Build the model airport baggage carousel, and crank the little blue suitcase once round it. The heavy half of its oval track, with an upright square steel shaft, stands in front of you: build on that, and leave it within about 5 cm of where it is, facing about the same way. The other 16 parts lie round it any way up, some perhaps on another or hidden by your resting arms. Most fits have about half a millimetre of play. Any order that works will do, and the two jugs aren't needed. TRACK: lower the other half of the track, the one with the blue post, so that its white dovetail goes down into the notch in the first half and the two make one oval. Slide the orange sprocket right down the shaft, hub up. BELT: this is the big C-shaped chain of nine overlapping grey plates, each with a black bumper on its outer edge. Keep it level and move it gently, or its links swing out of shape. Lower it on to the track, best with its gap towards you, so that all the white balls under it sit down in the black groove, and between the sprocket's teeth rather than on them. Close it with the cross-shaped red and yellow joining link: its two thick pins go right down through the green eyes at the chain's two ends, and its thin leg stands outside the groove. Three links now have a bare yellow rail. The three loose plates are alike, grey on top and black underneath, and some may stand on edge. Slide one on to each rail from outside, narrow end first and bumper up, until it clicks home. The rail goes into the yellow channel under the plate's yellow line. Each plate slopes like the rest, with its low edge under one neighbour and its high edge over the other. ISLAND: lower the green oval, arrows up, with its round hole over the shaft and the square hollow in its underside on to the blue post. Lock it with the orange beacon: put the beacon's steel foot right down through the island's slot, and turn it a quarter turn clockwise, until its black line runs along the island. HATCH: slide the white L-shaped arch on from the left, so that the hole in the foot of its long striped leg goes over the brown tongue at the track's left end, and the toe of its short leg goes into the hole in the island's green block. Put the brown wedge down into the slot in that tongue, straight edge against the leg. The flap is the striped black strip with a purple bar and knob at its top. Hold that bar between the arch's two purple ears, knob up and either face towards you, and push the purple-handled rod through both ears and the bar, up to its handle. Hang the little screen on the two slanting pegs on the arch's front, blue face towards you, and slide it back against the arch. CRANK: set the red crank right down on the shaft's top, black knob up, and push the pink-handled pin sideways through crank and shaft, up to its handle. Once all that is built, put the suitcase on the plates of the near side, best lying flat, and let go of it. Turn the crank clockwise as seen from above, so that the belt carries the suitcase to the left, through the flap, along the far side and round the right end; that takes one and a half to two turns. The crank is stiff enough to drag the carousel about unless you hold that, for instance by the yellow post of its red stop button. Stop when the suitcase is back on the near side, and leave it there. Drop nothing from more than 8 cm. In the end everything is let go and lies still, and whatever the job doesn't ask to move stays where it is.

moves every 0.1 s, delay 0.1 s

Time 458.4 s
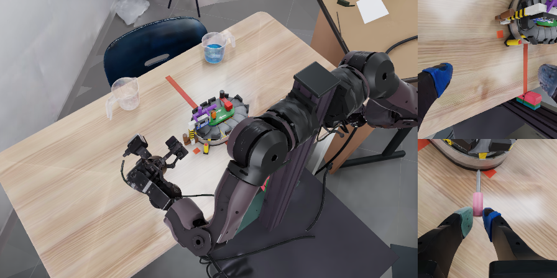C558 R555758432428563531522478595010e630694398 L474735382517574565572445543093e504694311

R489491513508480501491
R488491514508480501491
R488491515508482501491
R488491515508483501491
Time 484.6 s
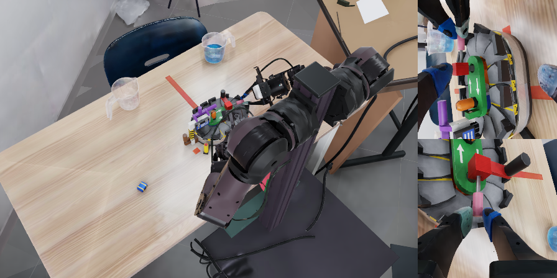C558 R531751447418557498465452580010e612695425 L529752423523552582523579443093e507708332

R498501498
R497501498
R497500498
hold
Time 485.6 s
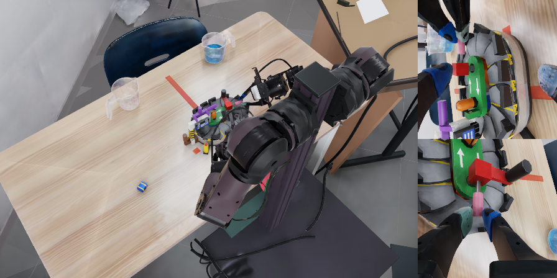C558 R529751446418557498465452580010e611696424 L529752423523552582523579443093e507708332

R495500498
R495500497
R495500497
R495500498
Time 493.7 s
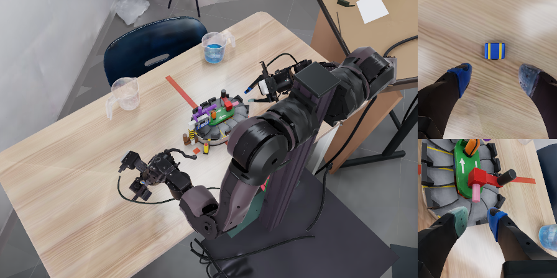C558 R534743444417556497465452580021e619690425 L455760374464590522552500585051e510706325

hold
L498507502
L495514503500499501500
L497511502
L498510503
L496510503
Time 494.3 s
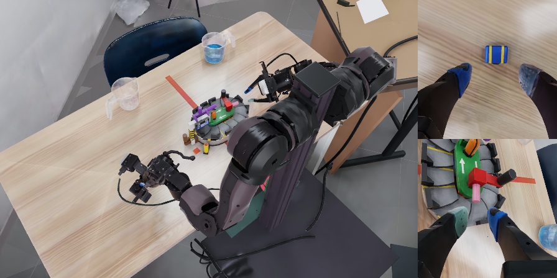C558 R534743444417556497465452580021e619690425 L453764375463590522551500586051e510707327

L497511503
L498506503
L498505502
L497505502
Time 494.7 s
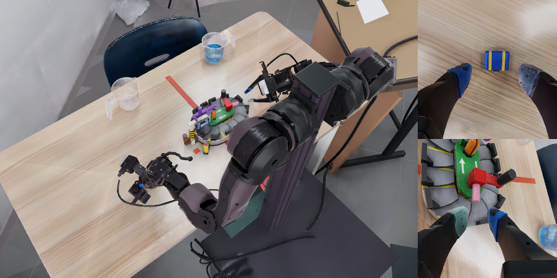C558 R534743444417556497465452580021e619690425 L452767375463590522551500586051e509708329

L498507502
L498507503
L498507503
L499504502
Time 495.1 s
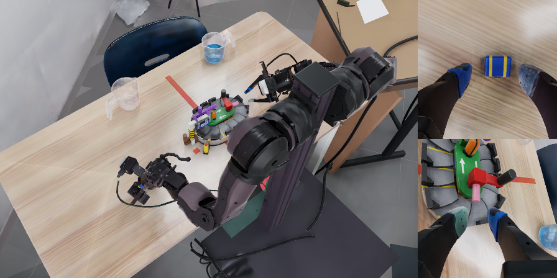C558 R534743444417556497465452580021e619690425 L451770376463590522551500586051e508708331

L499501501499500500460
L500501500499500500460
L501501500499500500464
L501501500499500500474
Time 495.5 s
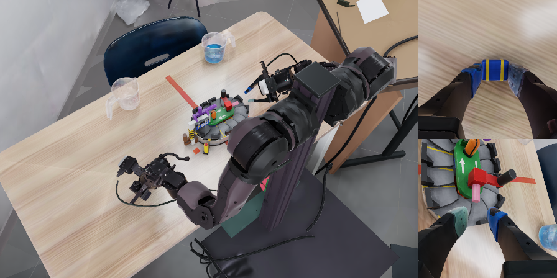C558 R534743444417556497465452580021e619690425 L451770376463590522551500586028e508708332

L501501500500500500474
L501501500500500500474
hold
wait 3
R504499501496504499540 L502493500
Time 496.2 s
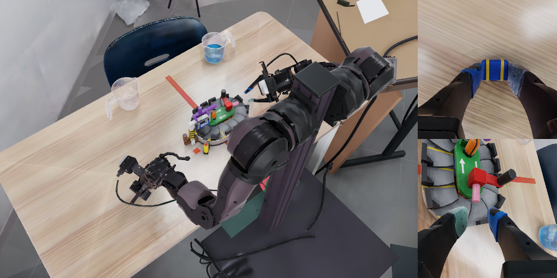C558 R534743444417556497465452580021e619690425 L451770376462590522551501586028e508708331

R509498502492508499540 L502485500
R514498502489511498540 L508480502500502500490
R518499502487513497539 L512479503500503500490
R518499501486512497526 L520480505499506500490
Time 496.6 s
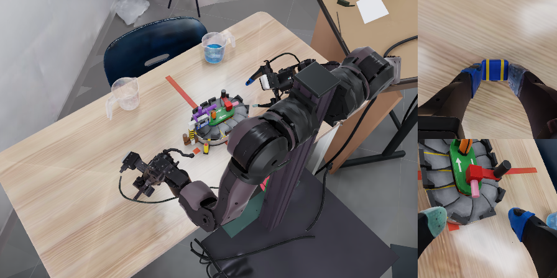C558 R538741445418557501478466591083e622688424 L456765378466591523553499585028e510708329

R518499502487512497510 L526481506498507499490
R513500501492508498500 L518488504499505500490
R512500501492507498500 L517491508499506500490
R514499503489511498500 L523490512498507500490
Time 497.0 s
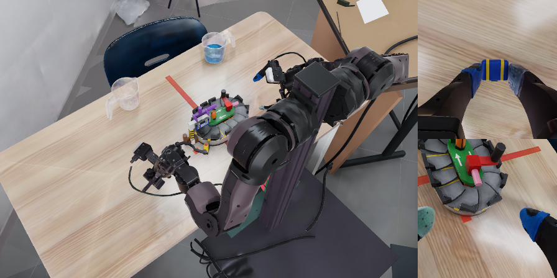C558 R543741445419559502490482598092e626685423 L465760381469592523559500581028e512708326

R512499503493508498500 L520490513500506500490
R513500502492508498500 L520491513500506500490
R514498502489511498500 L525490515499507499490
R512499503493508498500 L521492514501506499490
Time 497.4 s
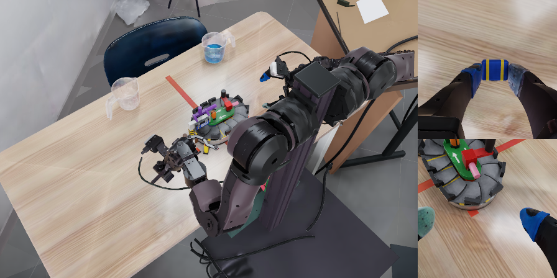C558 R547739446421561505504497600092e628681422 L475757386473593524567500575028e513708327

R513499502492508498500 L519491516501506500490
R514498503489511498500 L522490517500507501490
R512500503492508497500 L520491517501507500490
R513500502492508497500 L519491517501506500490
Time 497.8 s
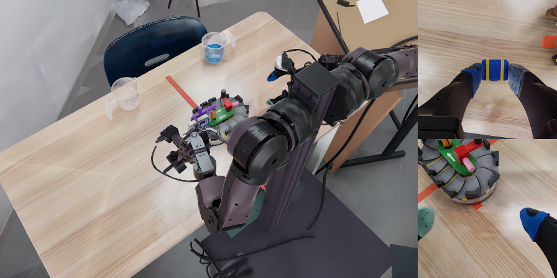C558 R551739447423563506516509598092e630677423 L484754392477594527573499568028e514709329

R514498502489511498500 L522489520501507501490
R513499502493508498500 L519490518502506500490
R514500502492507497500 L518491518502506501490
R515499502489510497500 L520491521501507502490
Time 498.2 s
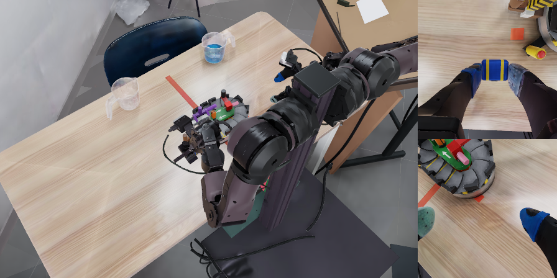C558 R556737447424565507529523593092e632672424 L491752398478593528578500562028e515710333

R512499503493508498500 L519492519501507500490
R512500502492508497500 L518491520502506501490e508505515
R514499502489511497500 L520490522502507502490e510505518
R512499503493507498500 L520493519502507500490
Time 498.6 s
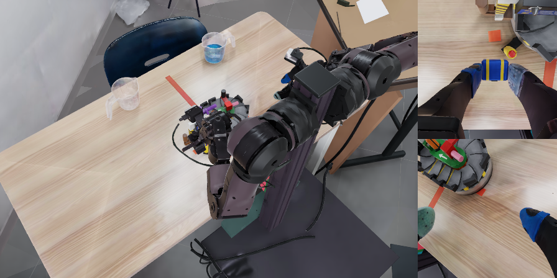C558 R560736448427568508542536583092e632667425 L501749406481593531584499554028e516712338

R513500502492507497500 L518493520502507501490
R515498503489511498500 L520493522501508501490
R513499502492507497500 L518494520502506500490
R518504495488509497500e517526465 L515496521502506502490
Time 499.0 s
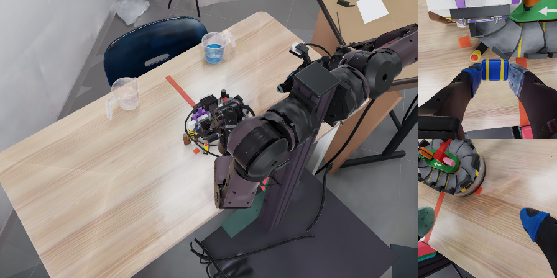C558 R563734451429570509550542576092e634665423 L509747414484592535589498546028e519713345

R520506493485512497500 L515498523502508502490
R513502498489512500500 L514497521502507501490
R508498502492511501500 L509500517502505502490
R508496504492510501500 L507503515502504502490
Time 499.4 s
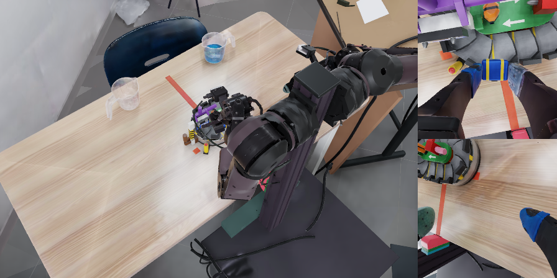C558 R570736448434575505561551561092e637675411 L515747421486591538592499538028e520713350

R505495505493510502500 L507504513501504501490e493498509
R503496506496508502500 L504502509501503501490e490498507
R502497505497506501500 L499503506
R503498504497505500500e494516490 L496506504
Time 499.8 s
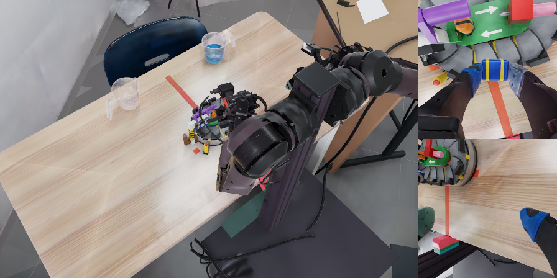C558 R572735448434575505566556551092e636682405 L518749426487591540594499534028e519713353

R502498504498504501500e493516490 L497507503500501501490
R501498505498504501500 L498506503
R503499504498504500500 L500505504
R504499504498504500500e493514492 L500505504
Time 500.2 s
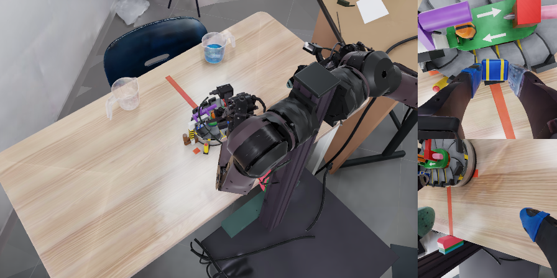C558 R572734449434575505568557546092e635687402 L517752426486591539594500533028e519713354

R503499502498503500500e490517490 L500503503e492498502
R499499504499504502500 Le491498501
R498499504 L495499500
R500500503 L493500500
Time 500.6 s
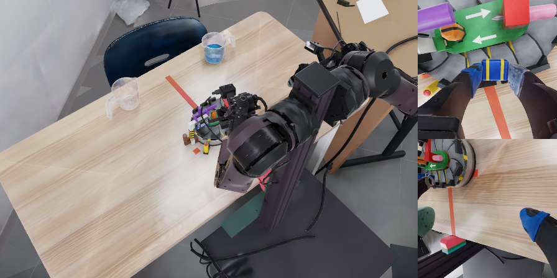C558 R573734449433574504568559544092e633690400 L519752428488591540595498532028e518712355

R501500502 L495500500
L496500500
L498499500
L499499500
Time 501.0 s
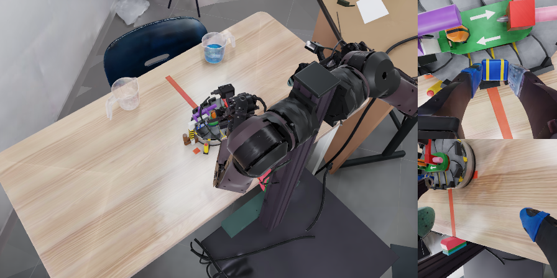C558 R573734449433574505569559543092e633690400 L518752428487591540595499532028e517712355

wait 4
L499503500
L499506500
L499507500
L500507500
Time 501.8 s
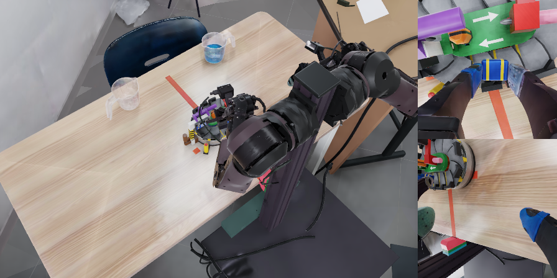C558 R573734449433574505569559543092e633690400 L517754428486590540594500533028e517712355

L500507501
L501507501501501500490
L501505500
L503503499
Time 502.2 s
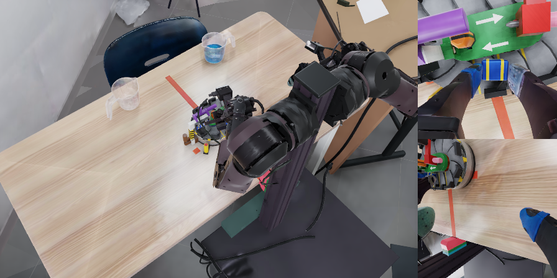C558 R573734449433574505569559543092e633690400 L516756428485590541594500533028e517712354

L503501499
L502501500
L502501499
L502501500
L502501500
hold
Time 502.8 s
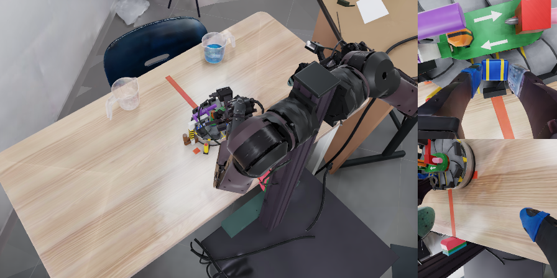C558 R573734449433574505569559543092e633690400 L517756428486590541595500532028e518712354

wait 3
L500500500500500500514
L500500500500500500510
L500500500500500500507
hold
hold
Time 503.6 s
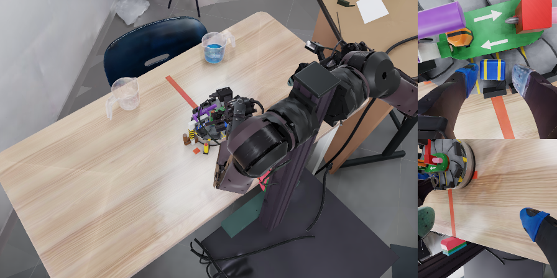C558 R573734449433574505569559543092e633690400 L517756428486590541595500533037e518712354

hold
L501495498
L502490495
L503484494
L501482492
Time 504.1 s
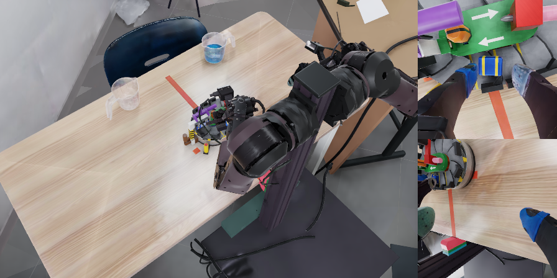C558 R573734449433574505569559543092e633690400 L518753427487590541595499533037e517712353

L502478493
L502475493
L501484496
L499494500
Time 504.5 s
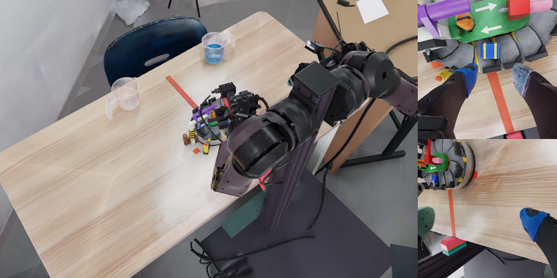C558 R573734449433574505569559543092e633690400 L519745424487590541595499532037e516712352

hold
hold
hold
R489500499502500497460 L495498495504502501491
R479500498504501494460 L491496491509506501491
